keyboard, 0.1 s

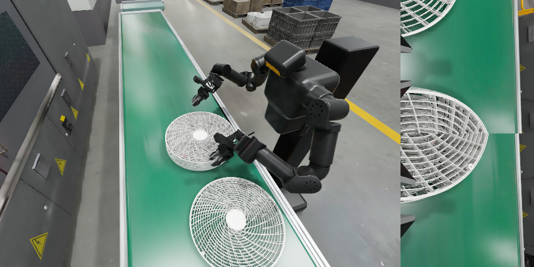R -47 782 1057, -68 72 -15, -21 0 98, 34. L 64 817 576, -67 72 -17, -23 1 97, 33. Camera 973, 0 72 69, 100 0 0

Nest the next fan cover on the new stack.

R> x1 L> a3 f1 w5
